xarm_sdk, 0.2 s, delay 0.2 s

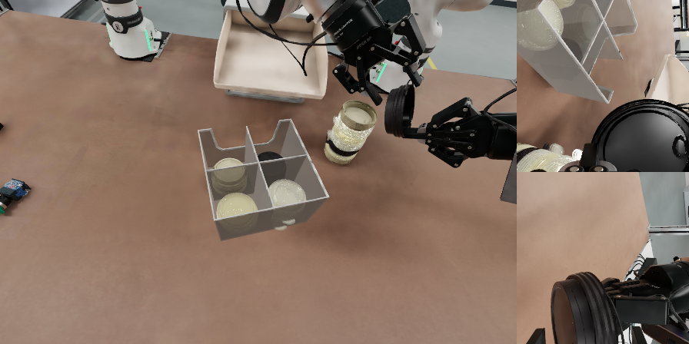R 539 239 318, 40 74 -54, 27 47 84, 67. L 573 290 259, -42 -76 -50, -24 -43 87, 2. Camera 932 5 567, -59 2 -81, -9 99 9
right.set_servo_cartesian([539.1, 238.6, 318.5, 122.9, -0.2, 151.1])
right.set_gripper_position(645)
left.set_servo_cartesian([573.3, 289.7, 258.7, 119.8, 0.0, -29.0])
left.set_gripper_position(16)

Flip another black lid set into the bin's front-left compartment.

right.set_servo_cartesian([540.6, 237.7, 318.2, 122.9, -0.3, 151.0])
right.set_gripper_position(643)
left.set_servo_cartesian([573.3, 289.7, 259.9, 120.0, -0.1, -29.0])
left.set_gripper_position(0)
